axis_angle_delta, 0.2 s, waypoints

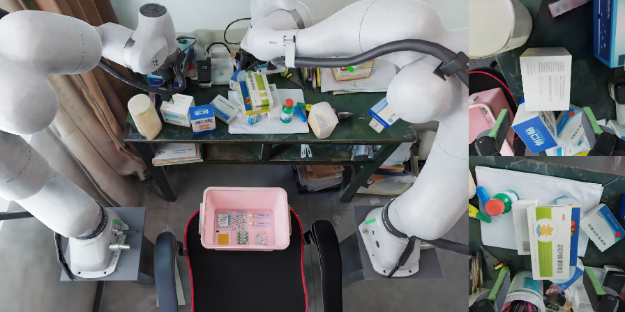R 486 -67 198, -1 -3 -100, -19 98 -2, 91. L 441 236 156, -1 1 -100, 97 -24 -1, 90. Camera -264 27 1083, 44 0 -90, 0 -100 -1

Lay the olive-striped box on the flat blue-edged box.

right position: 0.5 0.5 0.2; rotation: 0.99 -0.08 -0.15 1.6
left position: 0.0 0.0 0.0; gripper: 9.1
